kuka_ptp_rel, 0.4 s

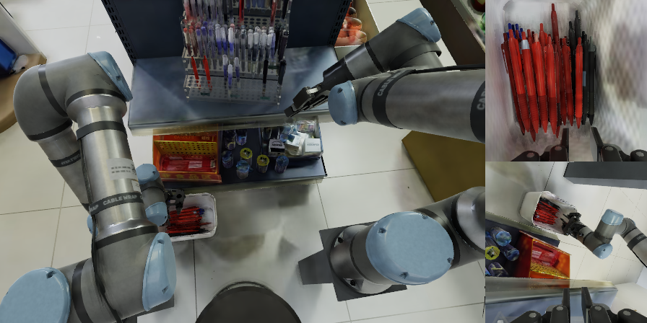R joints -82 -90 -140 -33 135 170, 363 -200 666, -1 71 -71, -34 66 67, 15. L joints -79 -174 -127 16 94 105, 271 244 142, -26 3 -97, -96 8 26, 24. Camera -21 -15 1250, 41 -6 -91, -15 -99 0

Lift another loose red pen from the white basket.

R: PTP_REL {A1 -0.32, A2 -0.25, A3 0.26, A4 -1.03, A5 0.36, A6 -0.93}
R: GRIP(15.6)
L: GRIP(23.9)
